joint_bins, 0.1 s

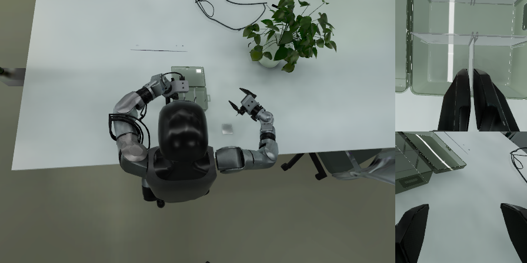R joints -15 -61 13 32 37 -36 47, 310 -265 119, 74 59 -32, 67 -63 39, 67. L joints -81 30 -69 26 -27 40 -52, 325 -3 48, 2 -46 -89, -100 -5 0, 5. Camera -70 53 926, 25 -16 -95, -4 -99 16

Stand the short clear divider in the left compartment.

128 128 128 128 128 128 128 213 128 128 128 129 128 128 128 53
